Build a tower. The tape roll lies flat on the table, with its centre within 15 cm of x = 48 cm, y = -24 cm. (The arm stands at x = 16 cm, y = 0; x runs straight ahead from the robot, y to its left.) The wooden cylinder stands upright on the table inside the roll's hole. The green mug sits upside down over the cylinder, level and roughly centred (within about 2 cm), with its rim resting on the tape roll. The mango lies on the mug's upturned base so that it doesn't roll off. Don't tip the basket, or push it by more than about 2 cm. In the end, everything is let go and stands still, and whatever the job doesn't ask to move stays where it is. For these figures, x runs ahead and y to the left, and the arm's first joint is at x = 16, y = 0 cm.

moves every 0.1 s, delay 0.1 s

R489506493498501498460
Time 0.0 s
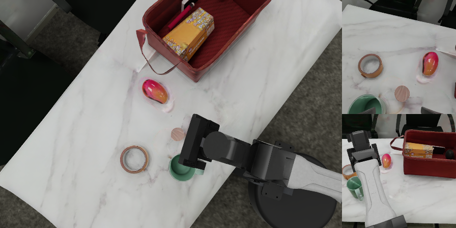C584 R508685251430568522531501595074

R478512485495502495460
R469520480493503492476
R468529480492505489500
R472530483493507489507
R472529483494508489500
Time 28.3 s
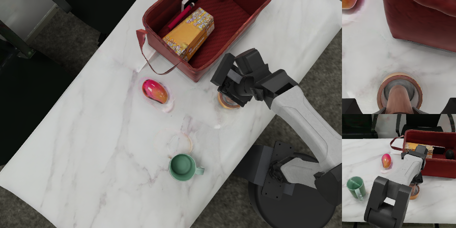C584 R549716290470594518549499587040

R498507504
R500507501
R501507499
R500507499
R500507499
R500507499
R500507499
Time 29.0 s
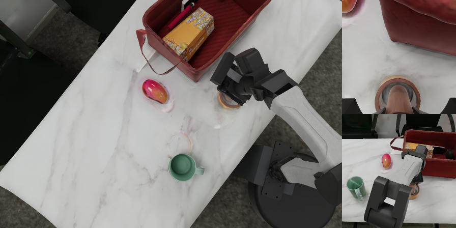C584 R549717291470594518549499587040

R500505500
R500502500
hold
hold
hold
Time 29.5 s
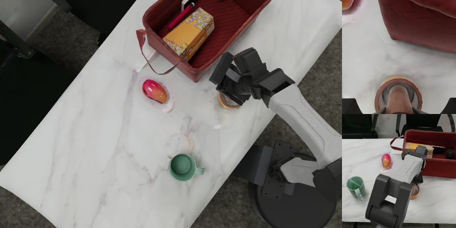C584 R549718291470594517550500587040

R500500500501500500525
R500500500501500500525
R500500500500500500524
hold
hold
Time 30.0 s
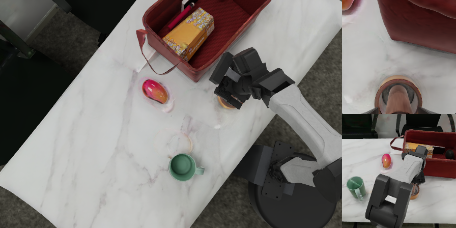C584 R549718291470594517550500587064

hold
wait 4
R505485497
R510470494
R512451490504498501500
R508433492511496504500
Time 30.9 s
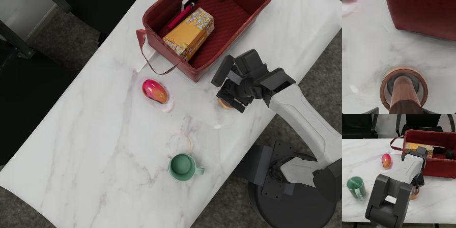C584 R553715285475596510551504586064

R499446484517493505500
R492469476520491506500
R490490468518491504500
R493504460513493503500
R494506461513495504500
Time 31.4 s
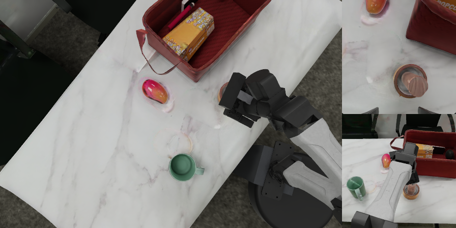C584 R550703272463589528539487591064

R495505464512496506500
R494505464511497509500
R493506464510497511500
R495507466508498510500
R495506466506498512500
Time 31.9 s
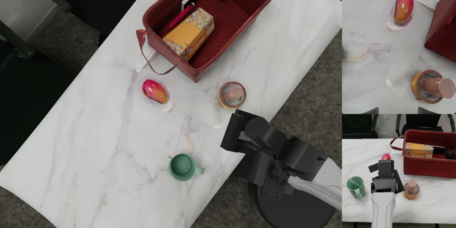C584 R546705257449579535531478593064

R493506466506499515500
R495505473504500513500
R495506474502501514500
R494507472501501516500
R493508466498499518500
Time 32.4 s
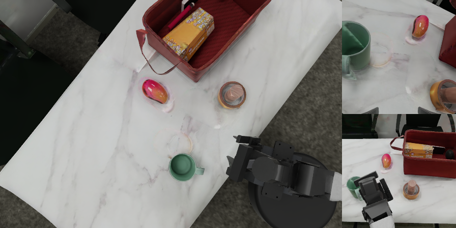C584 R541708240429562532525479595064

R493507467496500519500
R496503482497503513500
R496504486496504512500
R495502486495503512500
R495504482495501512500
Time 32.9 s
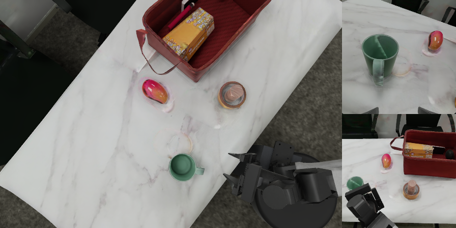C584 R539709230417549526523488597064

R496503488495502509500
R495503493496502508500
R494503495497502507500
R494504495497500505500
R495505496498500503500
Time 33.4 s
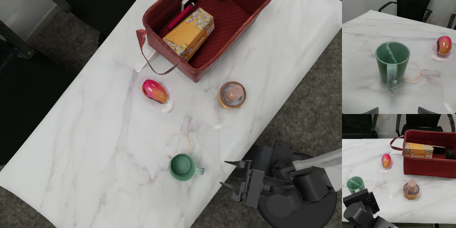C584 R535711225412541523523496597064

R495504495498500503500
R495505494498499503500
R495506494498499502500
R497506496
R499505498
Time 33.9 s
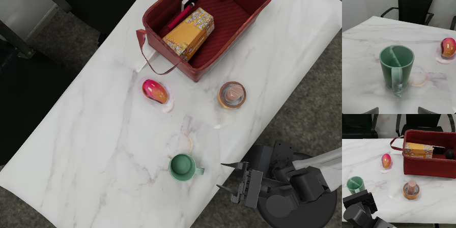C584 R533711224410538521523500597064

R500504499
R500503499
R500503499
R500503498
R500503499
R500502499
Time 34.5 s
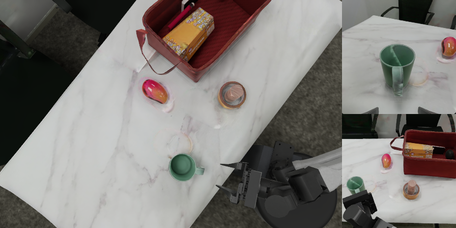C584 R533712223410538521523500597064

hold
hold
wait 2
R490503502500499501480
R481505506500499501480
R485508506502498498493
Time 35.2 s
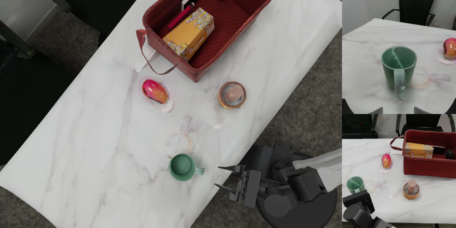C584 R529712224409535522524503597042

R488512504503497496506
R487509502502496498500
R487508504502497498500
R490508503502497497500
R494506502502498498500
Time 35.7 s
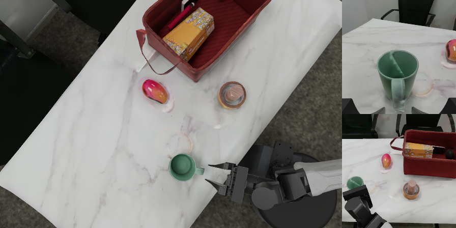C584 R524715225409537521523502597043

R495504502
R495504503
R493503504
R493504505
R494504504
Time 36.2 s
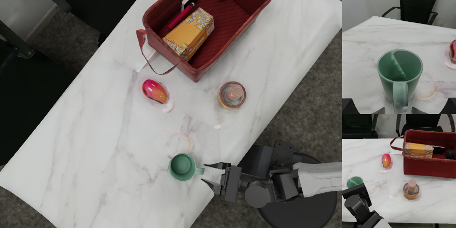C584 R521717225409538520522501598043

R497503503
R499501503
R500500503
R500499503
R500499503
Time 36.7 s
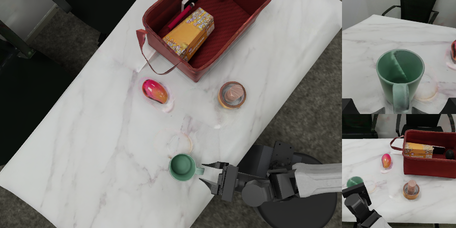C584 R520718225410538520522501598043

R500499503
R500499503
R500499502
hold
hold
hold
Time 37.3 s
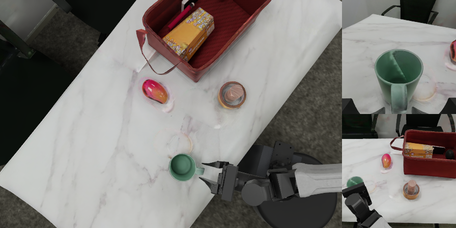C584 R520718226410538520521499598043

R500499500500500500460
R500499500500500500460
R500499500500500500472
R500499500500500500482
R500499500500500500482
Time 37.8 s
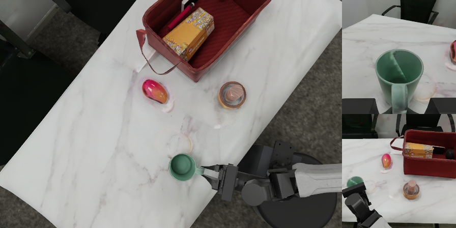C584 R520718226410539520521499598019

R500499500500500500482
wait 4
R499488499
R499476498500499500490
R493468499504499495490
R486462499508499493490
R482463503511499491490
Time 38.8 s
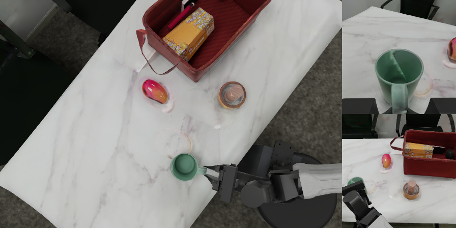C584 R521714227415549521520493598019

R484467510513499490490
R489473514514498488490
R492476516514497487490
R493477519514497486490
R494478519513496486490
